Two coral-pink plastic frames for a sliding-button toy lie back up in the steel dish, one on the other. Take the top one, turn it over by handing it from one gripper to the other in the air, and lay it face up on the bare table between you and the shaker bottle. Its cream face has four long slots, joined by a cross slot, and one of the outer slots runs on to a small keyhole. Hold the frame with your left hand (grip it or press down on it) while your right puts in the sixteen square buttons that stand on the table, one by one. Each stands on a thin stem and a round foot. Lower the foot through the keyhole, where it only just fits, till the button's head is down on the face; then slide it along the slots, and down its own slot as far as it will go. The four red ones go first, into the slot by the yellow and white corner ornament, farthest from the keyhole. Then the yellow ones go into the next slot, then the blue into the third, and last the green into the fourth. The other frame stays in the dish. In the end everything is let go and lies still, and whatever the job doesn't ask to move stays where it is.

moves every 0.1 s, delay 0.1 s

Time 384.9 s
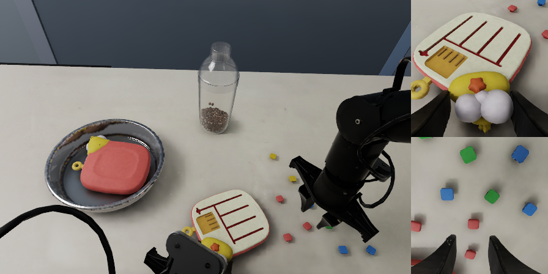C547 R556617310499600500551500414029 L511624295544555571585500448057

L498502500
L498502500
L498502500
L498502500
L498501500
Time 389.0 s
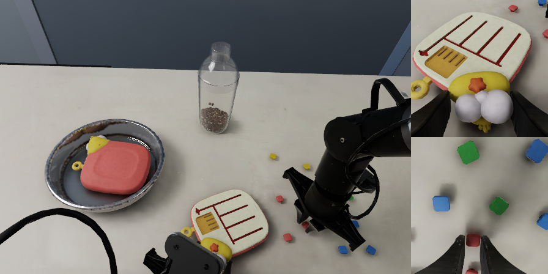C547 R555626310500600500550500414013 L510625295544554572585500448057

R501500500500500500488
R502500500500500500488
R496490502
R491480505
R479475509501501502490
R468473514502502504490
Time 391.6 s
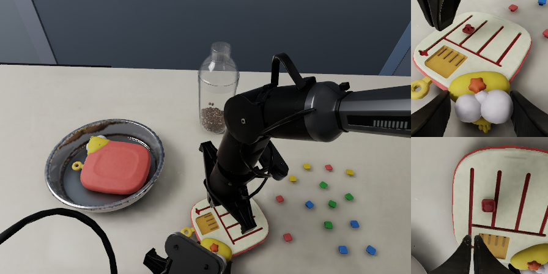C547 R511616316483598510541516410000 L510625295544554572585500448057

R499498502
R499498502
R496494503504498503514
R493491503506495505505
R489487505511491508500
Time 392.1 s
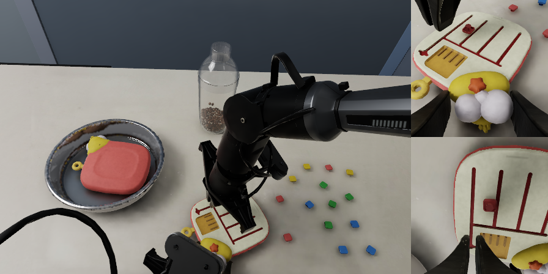C547 R510616316483598511542517411007 L510625295544554572585500448057

R484483507515488510500
R482482508517486511506
R481483507517486511506
R483485506518486510506
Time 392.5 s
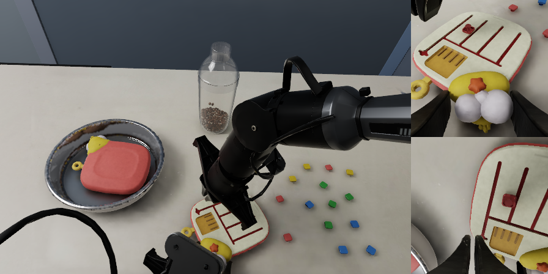C547 R507612318472593522551535421003 L510625295544554572585500448057

R484487506518485509505
R485488506519485508505
R486488506519485507500
R488489505520486506500
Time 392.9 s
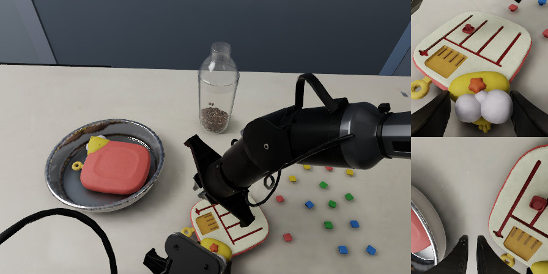C547 R503611319462587532559549436006 L510625295544554572585500448057

R490490505521486505500
R492491504521486503500
R494491504522487502500
R495491504522487501500
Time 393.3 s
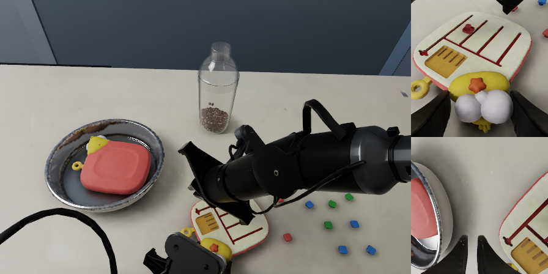C547 R501611320454578541565562456007 L510625295544555572585500448057

R497491504522487500500
R499492503523487499506
R501493502523487498506
R503494501523488496505
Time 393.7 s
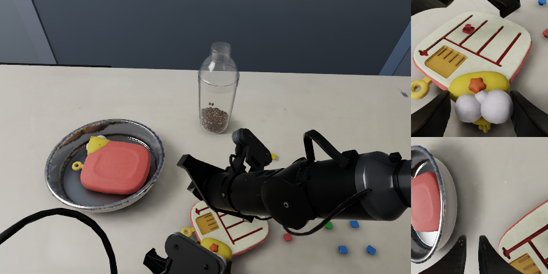C547 R501611320448569551572567483012 L510625295544555572585500448057

R505494502522489495500
R508495501522489494500
R510497500522490493500
R511500499521490492500
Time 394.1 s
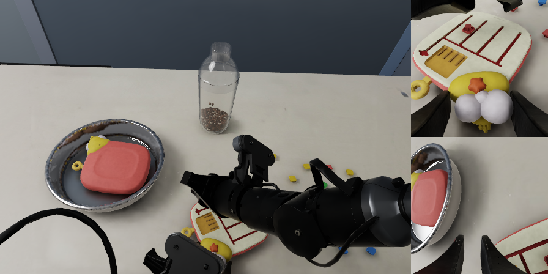C547 R504611320445560558577563506014 L510625295544555572585500448057

R512501498521490490500
R514502498520491489505
R516502497520491488505
R517503496519492488500
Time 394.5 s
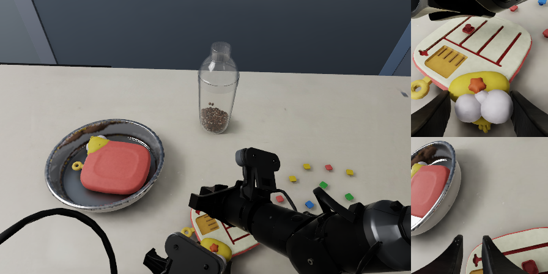C547 R508613319445555563582552525017 L510625295544555572585500448057

R518503496519492487500
R518504495518492486500
R519505495518492485500
R514502497513494490500
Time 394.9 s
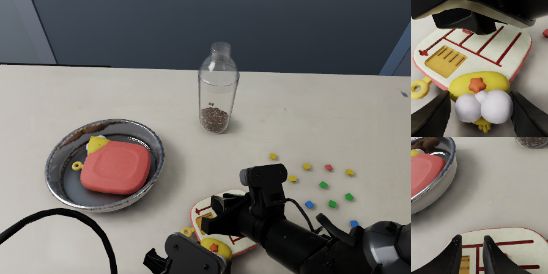C547 R514616316447552567585531543018 L510625295544555572585500448057

R512501497511495491505
R511501497509496492505
R512503497509496491500
R511502497508497492500
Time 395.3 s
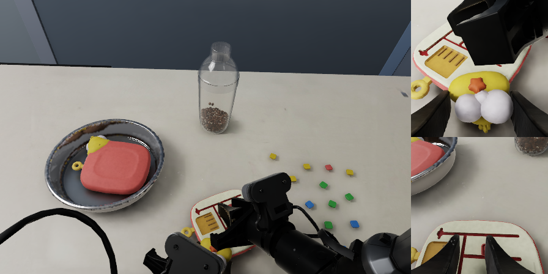C547 R517618315448551568585520549023 L510625295544555572585500448057

R510502498507497493500
R509501498506497494500
R509502498506498494500
R509502498506498494500
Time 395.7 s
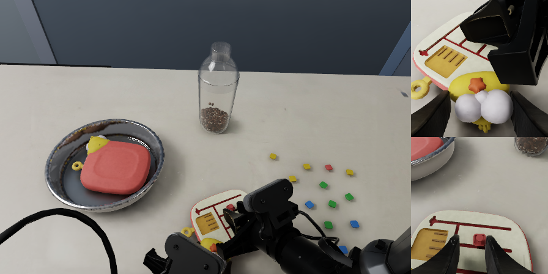C547 R520620314450552569584510553023 L510625295544555572585500448057

R507500499505498496500
R505498500503499498500
R503497500
R503497500
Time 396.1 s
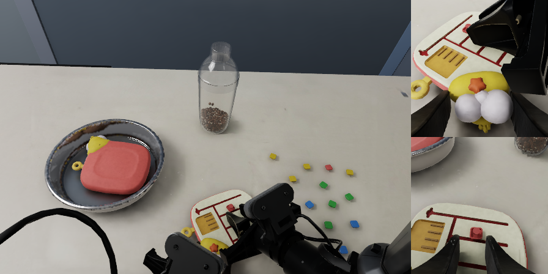C547 R521621314450552570583507555023 L510625295544555572585500448057

R503496500
R503497500
R502496501
R501496502
R500497501
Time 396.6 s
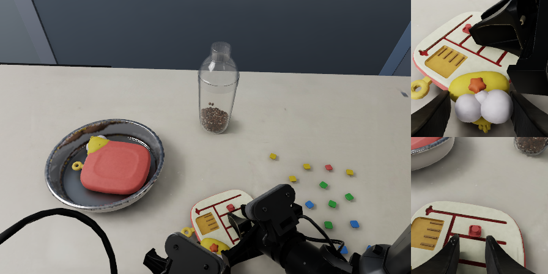C547 R521620313450552570583505555023 L510625295544555572585500448057

R500498501
R500498501
hold
hold
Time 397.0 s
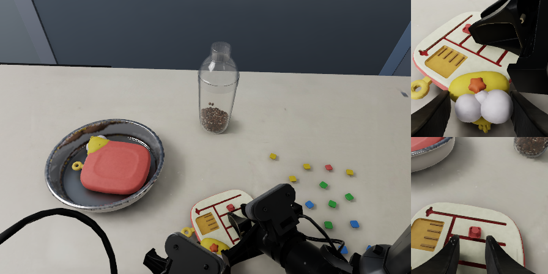C547 R521620313450551570583505555023 L510625295544555572585500448057

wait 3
R499502503500502500500
R498504505501503500500
R496504506501503500500
R494506507500503500500
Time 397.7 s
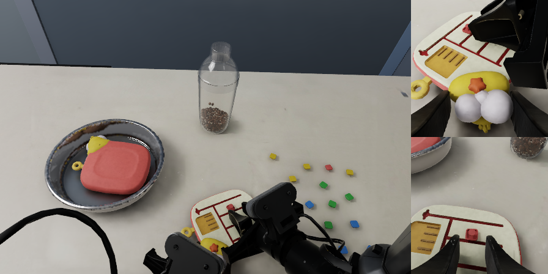C547 R522620315452550572585505553023 L510625295544555572585500448057

R493506507500503500500
R493508506
R495508503
R496507500
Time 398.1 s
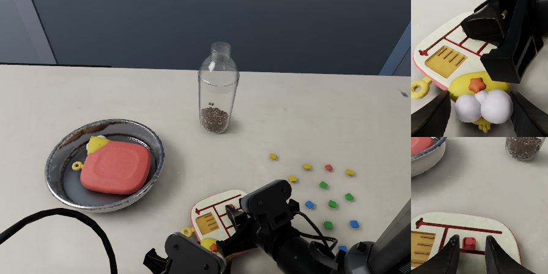C547 R521621317454549574586505551023 L510625295544555572585500448057

R497505499
R497504499
R497504499
R497504499
R498503499
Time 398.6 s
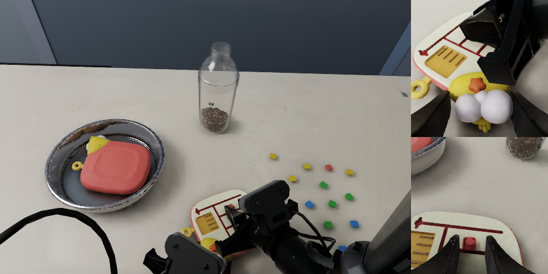C547 R520622317454550573586505551023 L510625295544555572585500448057

R498502500
hold
hold
hold
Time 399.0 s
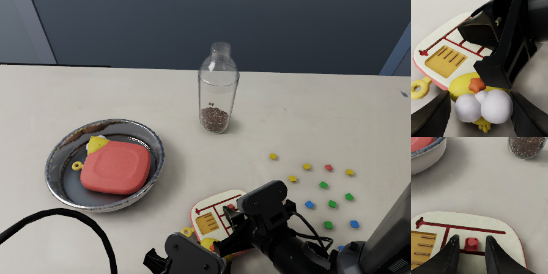C547 R520622317454550573586505551023 L510625295544555572585500448057

hold
R500502499500502499500
R499503498
R500502498
R500502499
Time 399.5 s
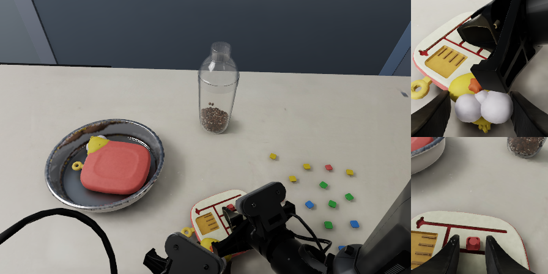C547 R519622317455550574587505549023 L510625295544555572585500448057

R501502499500500500490
R500502499500500500490
R501502499500500500494
R501502499
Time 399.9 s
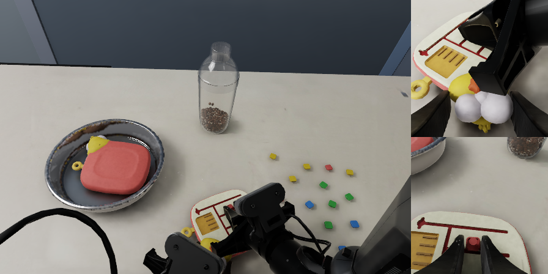C547 R519622317455549575587504549014 L510625295544555572585500448057

R501502499
R501502499
R501502499499500499486
R501502499499500499486
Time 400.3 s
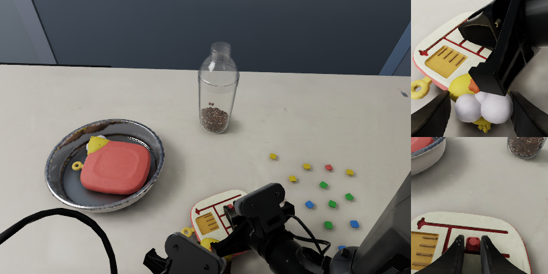C547 R519622317455549575587504549012 L510625295544555572585500448057

R501502499499500499488
R501502499499500500488
R501502499499500500488
R502496499
R503490499
R502485499
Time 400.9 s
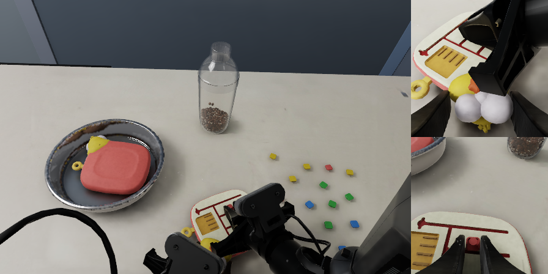C547 R519622316455550574587505549012 L510625295544555572585500448057

R500479500
R500481502
R500485503
R499489504
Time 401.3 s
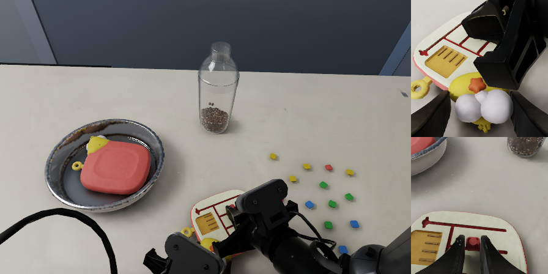C547 R520620315456553573587505549012 L510625295544555572585500448057

R499489503503500501490
R499489504503500501490
R499489504503501502490
R499492503503500502490
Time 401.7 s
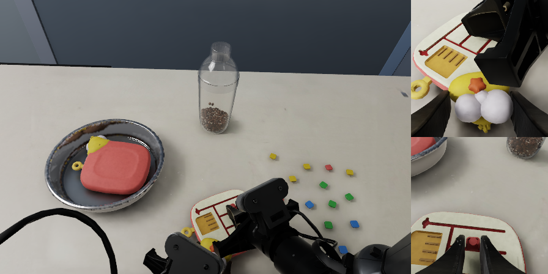C547 R520618316456552573587504549012 L510625295544555572585500448057

R499494502
R499495502
R499497501
hold
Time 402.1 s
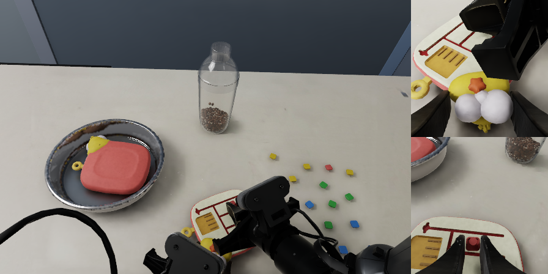C547 R520617316456551574587504549012 L510625295544555572585500448057

hold
hold
hold
hold
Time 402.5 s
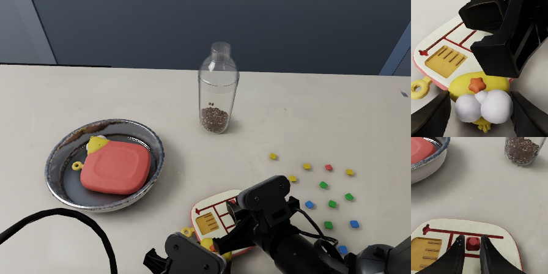C547 R520617316456550574587504549013 L510625295544555572585500448057

R500492503499502503490
R500484507498505507490
R503477510495508512490
R506474513492511515490
R509476513489513516490
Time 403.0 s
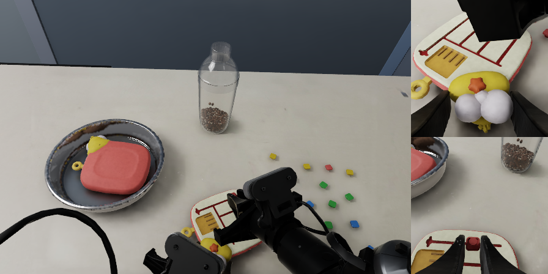C547 R520610319455547576589514544013 L510625295544555572585500448057

R510481512488514516490
R512487509486514515490
R512491507485513515490
R512495505483512514490
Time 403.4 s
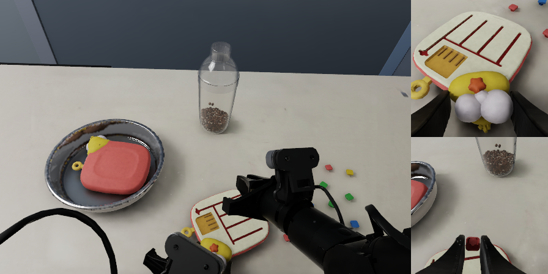C547 R524604322458550576590534527013 L510625295544555572585500448057

R511497503483512513490
R510500501482511512490
R509502499482511512490
R509504497481510512490
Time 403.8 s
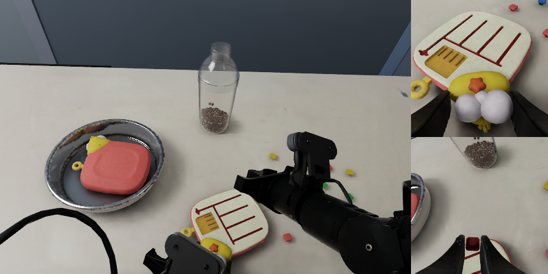C547 R528603322461557572587548510013 L510625295544555572585500448057

R507505495481510512490
R506506493480510511490
R505507491480510511490
R504507490480509510490
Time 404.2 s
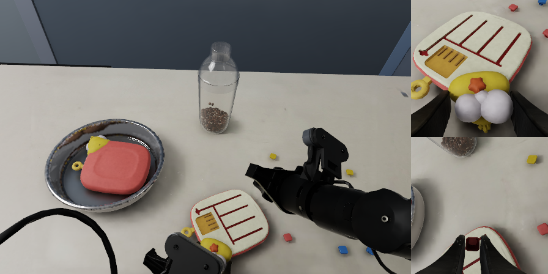C547 R531606320462566565581558489013 L510625295544555572585500448057

R503507489480508510490
R501507487480507509490
R500508486479508509490
R501508486480507507490
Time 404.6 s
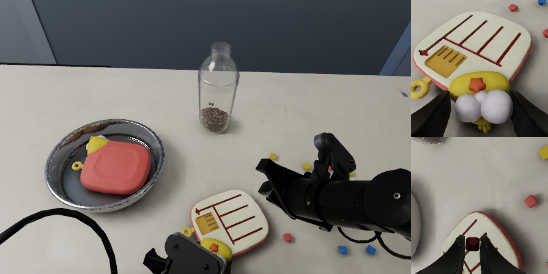C547 R533609316460576552571561465013 L510625295544555572585500448057

R501507487483505506490
R500506489485504505490
R498503492490503504490
R497503493490503504490
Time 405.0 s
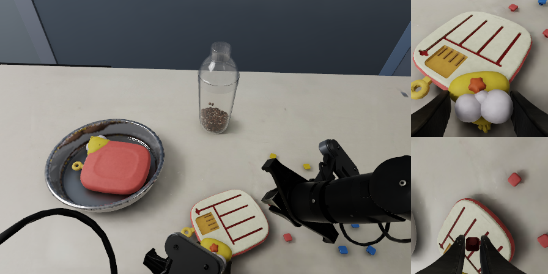C547 R534610313459580543565559452013 L510625295544555572585500448057

R498505493490503504490
R498505492489503504490
R498506491488503504490
R498505493490502503490
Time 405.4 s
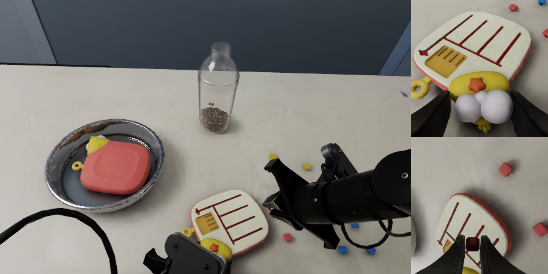C547 R535611311458582538562557446013 L510625295544555572585500448057

R497503495493502502490
R497502497495501502490
R497501498497500501490
R497501498
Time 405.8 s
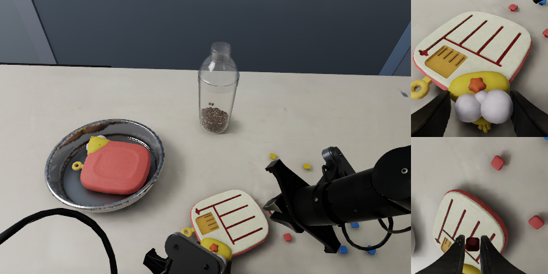C547 R535612310457583535560555442013 L510625295544555572585500448057

R497501499
R497501499
hold
hold
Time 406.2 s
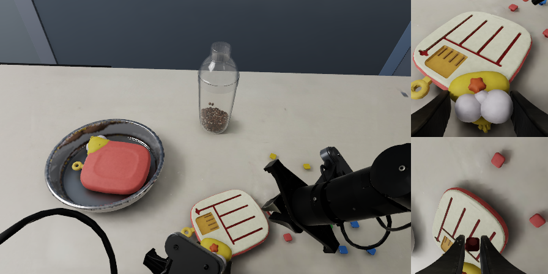C547 R534612310457584533560554441013 L510625295544555572585500448057

R500503494493503502490
R501507488486505504490
R501509483481507506490
R501509480479507506490
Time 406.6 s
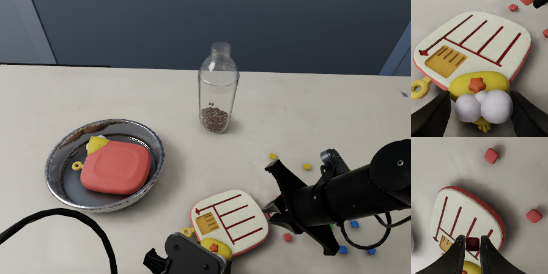C547 R535614308455586526556549433013 L510625295544555572585500448057

R500509480479507506490
R500508480479507506490
R499508480478507506490
R499508480478507505490
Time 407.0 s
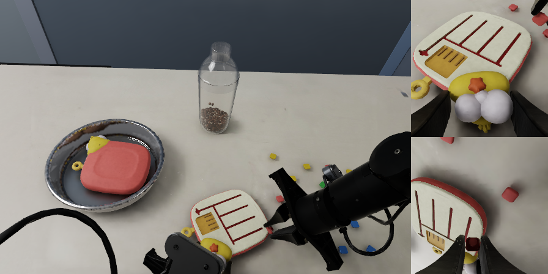C547 R535617302451587509548535419013 L510625295544555572585500448057

R499508480478507505490
R499508479478507504490
R499508479478507504490
R498508478477507504490
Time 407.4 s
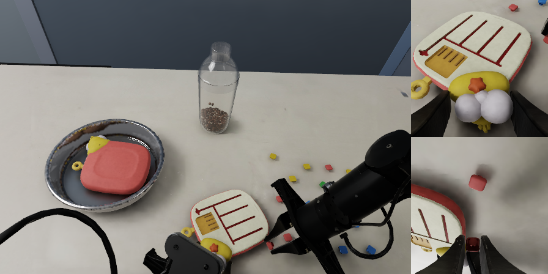C547 R535619297448585494542519411013 L510625295544555572585500448057

R499507481480506504490
R499506483483505503490
R499507489489503502490
R499509494494502501490
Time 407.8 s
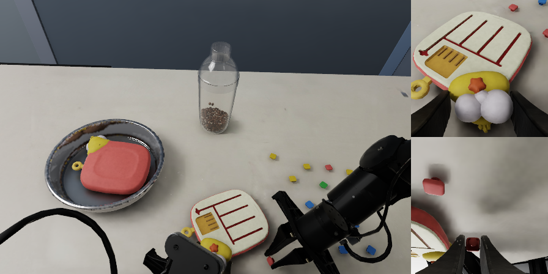C547 R535622292444580480536502407013 L510625295544555572585500448057

R499510497497501500490
R500511498
R501508499
R501505499
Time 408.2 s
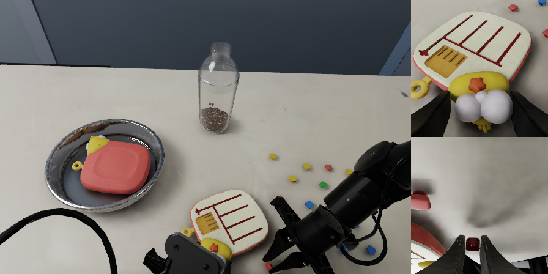C547 R534625291443579477535498406013 L510625295544555572585500448057

R501503498500500500514
R501502498500500500514
R501502498500501499511
R501501498
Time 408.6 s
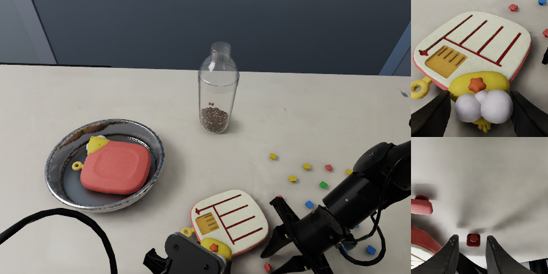C547 R534625291443579478535499406025 L510625295544555572585500448057

R501501497
R500500498
hold
R500494498
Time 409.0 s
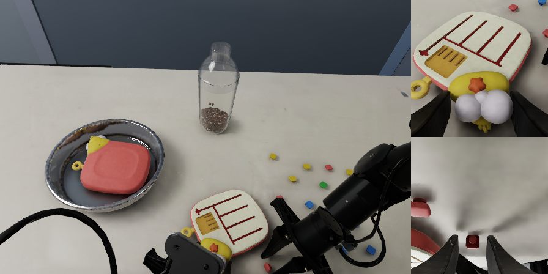C547 R534626291443579478535499406025 L510625295544555572585500448057

R500488499499499500500
R500484499
R499481499
R499485501
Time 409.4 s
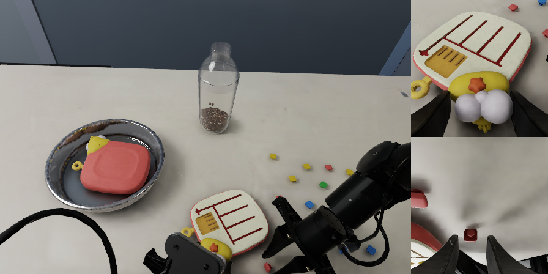C547 R535623290443579478533497406025 L510625295544555572585500448057

R499490502
R499494502
R499495502
R499495502
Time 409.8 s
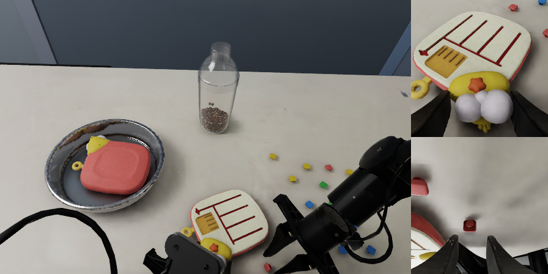C547 R535621290443579477534497406025 L510625295544555572585500448057

R499496502
R499497501
hold
hold
